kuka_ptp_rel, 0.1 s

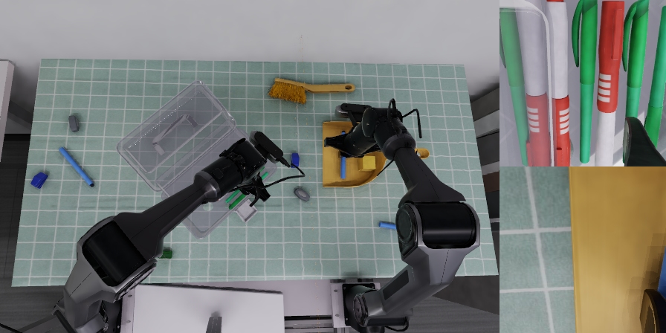R joints 0 116 -74 2 54 4, 368 -296 26, -4 0 -100, -9 -100 0, 10. L joints -49 122 -95 1 65 -3, 283 -28 67, -1 -5 -100, -73 -68 4, 20. Camera 147 12 868, 21 -6 -98, -1 -100 6

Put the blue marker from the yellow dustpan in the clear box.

R: PTP_REL {A1 0.70, A2 -1.14, A3 0.16, A4 0.34, A5 0.66, A6 1.47}
R: GRIP(0.0)
L: PTP_REL {A1 0.94, A2 -3.02, A3 1.87, A4 0.08, A5 -0.32, A6 -0.86}
L: GRIP(19.5)
